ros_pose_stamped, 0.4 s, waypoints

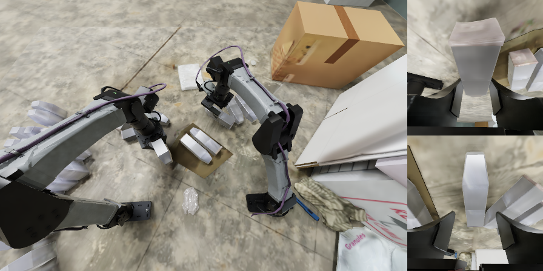R 442 -127 83, 12 9 -99, 77 -64 4, 83. L 265 171 102, -1 0 -100, 48 -88 -1, 49. Camera 96 -5 613, 37 -5 -93, -6 -100 3
right_pose: {position: {x: 0.4424, y: -0.1266, z: 0.0833}, orientation: {x: -0.902, y: -0.424, z: -0.076, w: 0.016}}
right_gripper: {position: 0.0829}
left_pose: {position: {x: 0.2654, y: 0.1713, z: 0.1024}, orientation: {x: -0.969, y: -0.247, z: 0.006, w: 0.003}}
left_gripper: {position: 0.0491}

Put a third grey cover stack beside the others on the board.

right_pose: {position: {x: 0.4397, y: -0.1302, z: 0.0826}, orientation: {x: -0.900, y: -0.430, z: -0.065, w: 0.033}}
right_gripper: {position: 0.0834}
left_pose: {position: {x: 0.2148, y: 0.0805, z: 0.0942}, orientation: {x: -0.929, y: -0.370, z: 0.001, w: -0.007}}
left_gripper: {position: 0.0353}
